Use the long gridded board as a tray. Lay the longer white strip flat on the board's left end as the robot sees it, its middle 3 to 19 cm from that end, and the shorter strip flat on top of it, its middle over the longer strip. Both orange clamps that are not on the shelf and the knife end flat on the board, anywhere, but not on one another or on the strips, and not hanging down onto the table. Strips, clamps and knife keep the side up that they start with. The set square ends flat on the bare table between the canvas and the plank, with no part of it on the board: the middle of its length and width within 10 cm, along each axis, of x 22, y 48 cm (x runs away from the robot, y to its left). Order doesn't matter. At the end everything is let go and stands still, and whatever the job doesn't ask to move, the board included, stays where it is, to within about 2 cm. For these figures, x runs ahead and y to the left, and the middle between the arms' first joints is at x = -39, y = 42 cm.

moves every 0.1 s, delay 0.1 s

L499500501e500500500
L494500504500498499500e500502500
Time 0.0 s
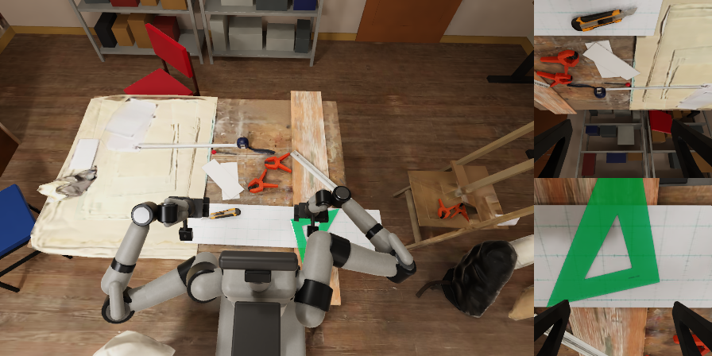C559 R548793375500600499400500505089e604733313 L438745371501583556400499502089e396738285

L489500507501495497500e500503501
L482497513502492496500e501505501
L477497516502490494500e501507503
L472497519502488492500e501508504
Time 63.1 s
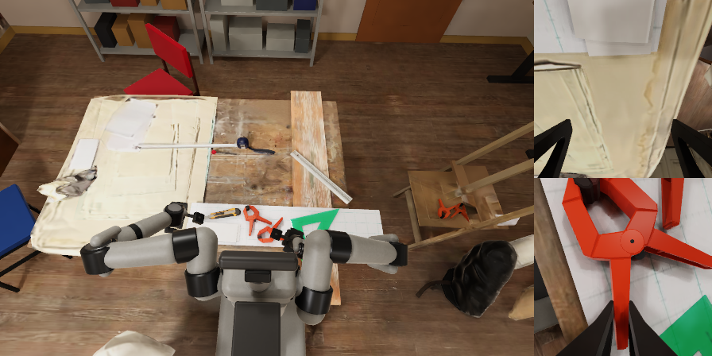C559 R522821365462583540535472590012e599725320 L407801373474596501495499400089e395697309

R502502499
R502501499
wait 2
R501501500500500500540
R500501500500500500540
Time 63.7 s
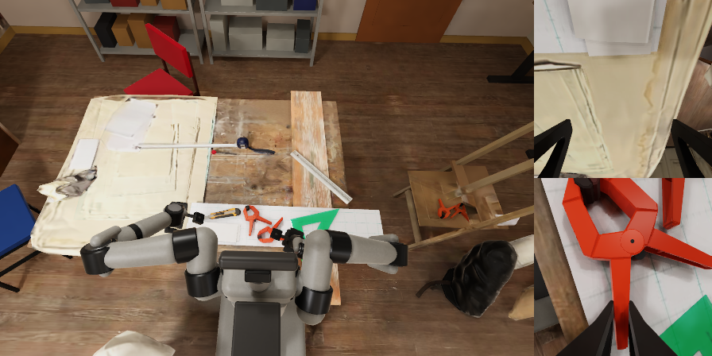C559 R523821365462584540534473590016e599725320 L407801373474596501495499400089e395697309

R500499501501500500540
R499498502501500500530
R499498502501500500516
R499499501501500501507
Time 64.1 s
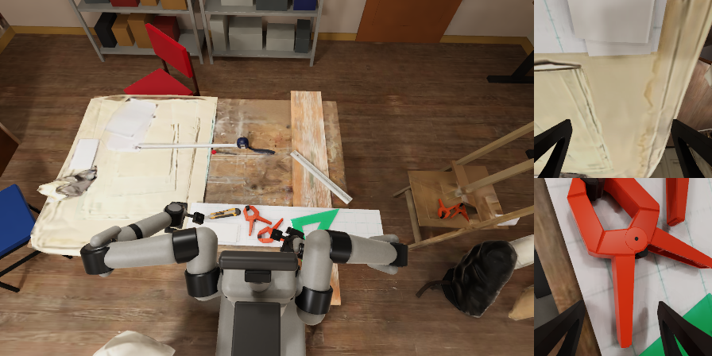C559 R523821364463584539534473590066e599726320 L407801373474596501495499400089e395697309

hold
hold
hold
R499493501
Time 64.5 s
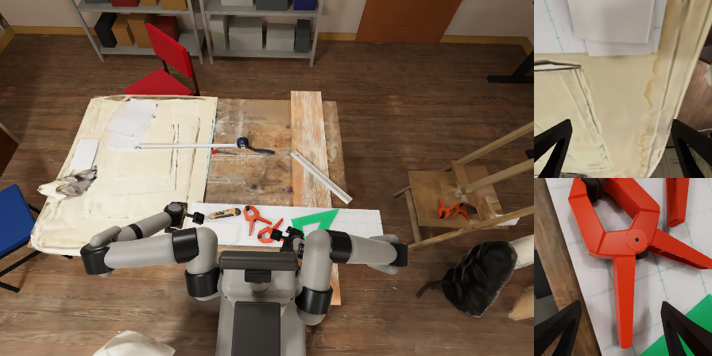C559 R523821364462584539534473590069e599725320 L407801373474596501495499400089e395697309

R499487501
R504489502499495497500
R510494503499489494500
R513498503499490494500
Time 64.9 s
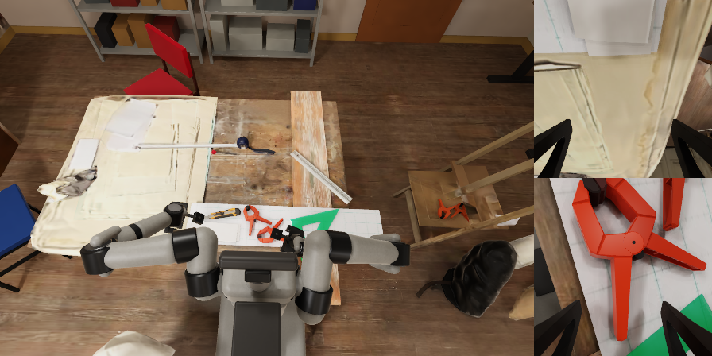C559 R523818364462585537529473592069e599722319 L407801373474596501495499400089e395697309

R514499503499490495500
R515500503499488494500
R513499503500490494500
R513498504500490495500
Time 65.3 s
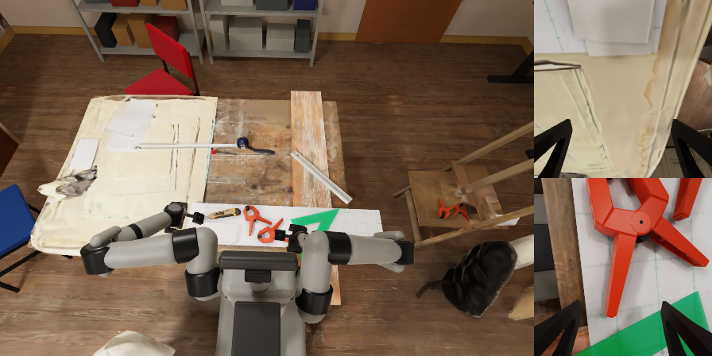C559 R529818365464588530512472595069e599716319 L407801373474596501495499400089e395697309

R513499502499487495500
R514500504499490494500
R513500503499490494500
R512500502499487494500
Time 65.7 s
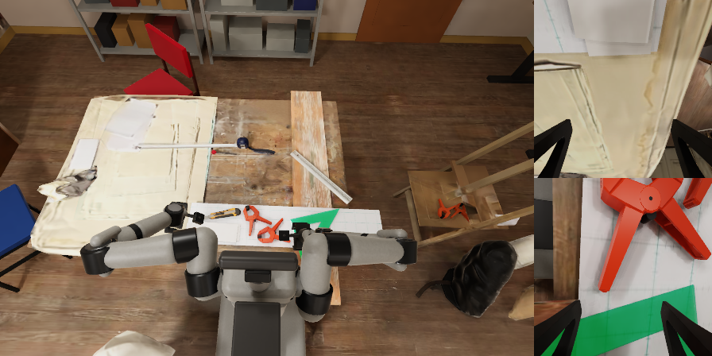C559 R533818366466591525498473596069e599712319 L407801373474596501495499400089e395697309

R512500503499489495500
R513499504499490495500
R514500502499488494500
R513501502499490494500
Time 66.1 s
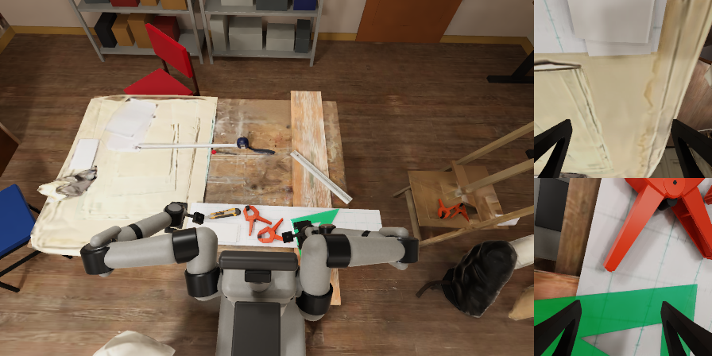C559 R538818366470594517477475594069e599709319 L407801373474596501495499400089e395697309

R513500503499490495500
R513500502499487494500
R512500503499489494500
R511500503499490495500
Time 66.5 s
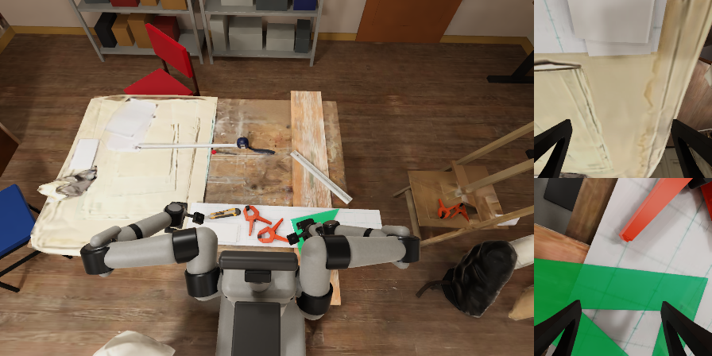C559 R544819367476596512461479590069e599706319 L407801373474596501495499400089e395697309

R511500502499487495500
R510500502499489495500
R510500503499490495500
R509501502499489495500
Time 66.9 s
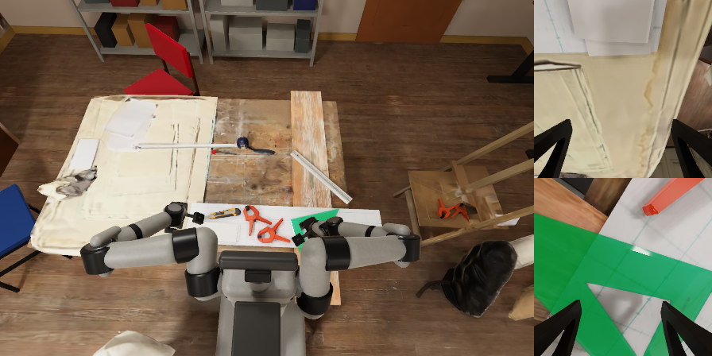C559 R549819368481598508447483583069e598704319 L407801373474596501495499400089e395697309

R511501502499489494500
R505500501499493496500
R504500502499494497500
R506501501499492497500
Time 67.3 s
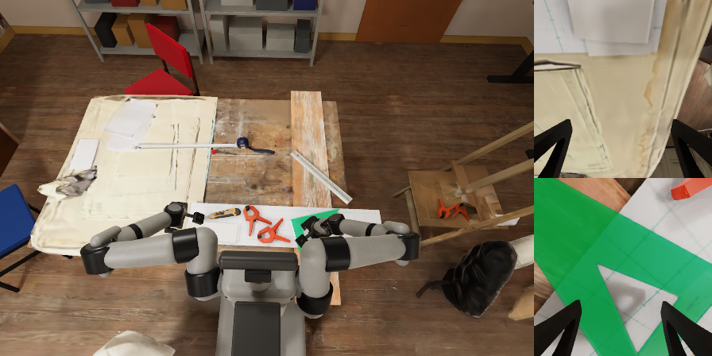C559 R553819368486599505437488576069e598703320 L407801373474596501495499400089e395697309

R508501502499492496500
R507500502499492496500
R503500501500494497500
R504501501500495497500
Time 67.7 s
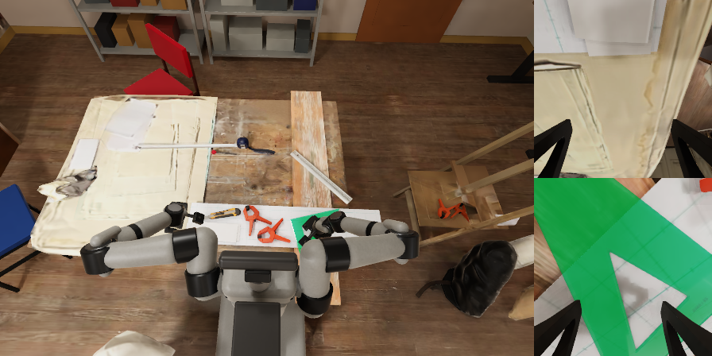C559 R555819369490599503429491570069e597703321 L407801373474596501495499400089e395697309

R504501500499495498500
R505500501499494498500
R505500502499495497500
R504500503500495497500
